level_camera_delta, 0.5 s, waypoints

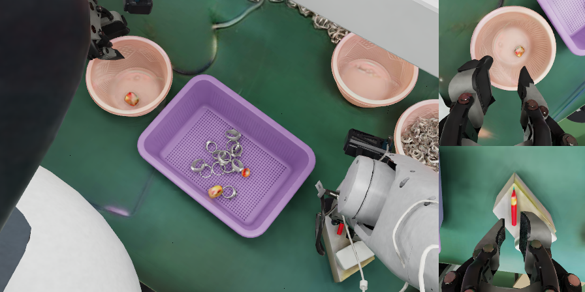R 206 867 167, 2 100 10, 94 1 -33, 17. L -171 774 434, 37 92 7, 16 1 -99, 27. Camera 949, 0 95 32, 100 0 0

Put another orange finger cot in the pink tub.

R539419450523488492501 L589537393492479525499
